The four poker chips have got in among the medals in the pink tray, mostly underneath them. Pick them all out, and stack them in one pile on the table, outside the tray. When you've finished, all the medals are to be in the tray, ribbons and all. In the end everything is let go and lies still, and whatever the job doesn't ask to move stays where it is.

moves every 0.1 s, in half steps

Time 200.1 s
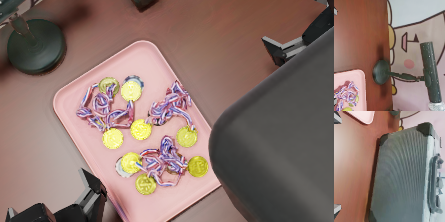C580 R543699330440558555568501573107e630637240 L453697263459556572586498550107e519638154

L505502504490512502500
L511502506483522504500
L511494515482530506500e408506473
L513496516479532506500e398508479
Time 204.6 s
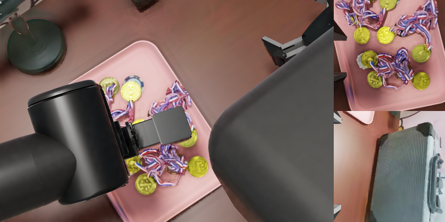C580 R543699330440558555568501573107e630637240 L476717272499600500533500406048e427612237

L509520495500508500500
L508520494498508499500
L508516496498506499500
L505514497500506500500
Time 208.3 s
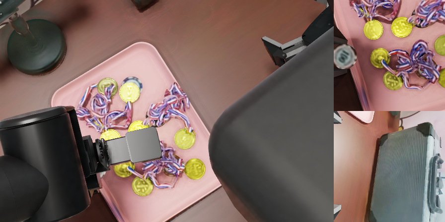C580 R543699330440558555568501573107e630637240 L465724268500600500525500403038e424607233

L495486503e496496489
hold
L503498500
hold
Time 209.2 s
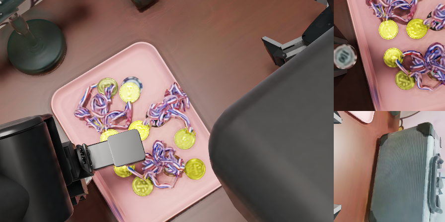C580 R543699330440558555568501573107e630637240 L459723265500600500531500405038e422605227

L463504482500490500490
L473520488500494500490
L481532492500496500490
L482536488
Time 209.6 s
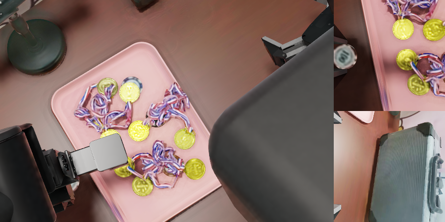C580 R543699330440558555568501573107e630637240 L454726263501600500535500407038e421606223

L489520491
L497518495
L498520499
L500520500
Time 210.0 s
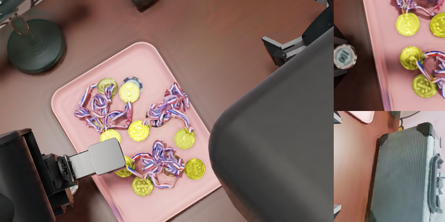C580 R543699330440558555568501573107e630637240 L453730261500600499536499407038e422608223

L499516502
L499514502e503516497
L499516502e504518495
L498516499
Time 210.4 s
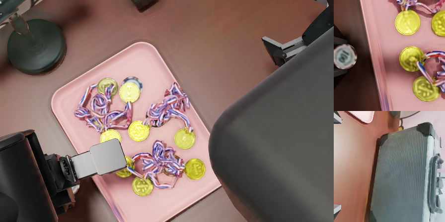C580 R543699330440558555568501573107e630637240 L453733262500600500536500407038e422611223

L498512499
L499506502500498500514
L500504503500498500511
L499502502502500501508
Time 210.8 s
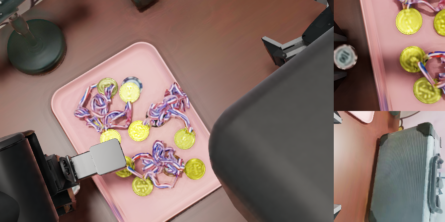C580 R543699330440558555568501573107e630637240 L453734262500600500537499407047e423612223

hold
hold
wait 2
L500478500
L500456500
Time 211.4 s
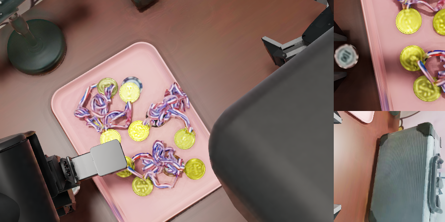C580 R543699330440558555568501573107e630637240 L453732261500600500536500407047e422611223

L506444518500496500500
L513444531500492500500
L530462555503490500506
L539482566504488498506
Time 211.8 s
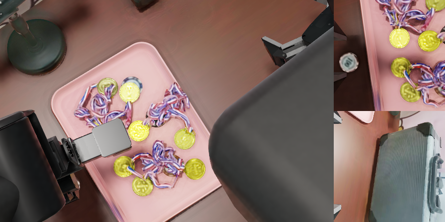C580 R543699330440558555568501573107e630637240 L457723267500600499542499409050e422608225

L545496568503486497500
L542500566501484498500
L543502567503486500500e528546539
L545502565503486497500e530548535
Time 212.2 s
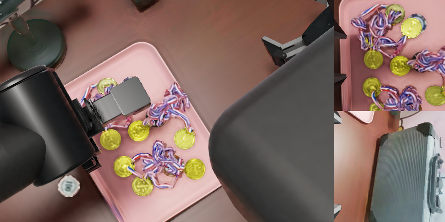C580 R543699330440558555568501573107e630637240 L464723280500600500552500414052e427615234

L547502562501484496500
L545500565501484498500
L546500567501486498500
L545500565503486497500
